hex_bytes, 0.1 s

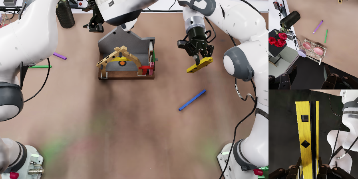R 296 780 524, 3 -1 -100, 98 20 3, 33. L -178 634 623, -68 66 31, 3 45 -89, 59. Camera 1147, 1 89 45, 100 -1 0

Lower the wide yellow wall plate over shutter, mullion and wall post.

7F87A97E08247C3817FF784182A7AB8467F082551A
